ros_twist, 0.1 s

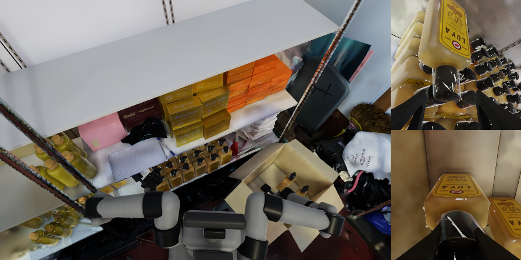R 230 -378 101, 4 5 -100, 65 -76 -2, 25. L 337 304 257, 92 7 -38, 33 -66 67, 52. Camera -130 47 1441, 54 3 -84, 5 -100 0

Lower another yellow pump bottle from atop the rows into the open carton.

right_twist: {linear: {x: 0.002, y: 0.003, z: -0.001}, angular: {x: 0.00, y: 0.00, z: 0.00}}
right_gripper: {position: 0.000}
left_twist: {linear: {x: 0.003, y: 0.002, z: 0.007}, angular: {x: 0.00, y: 0.00, z: 0.00}}
left_gripper: {position: 0.052}
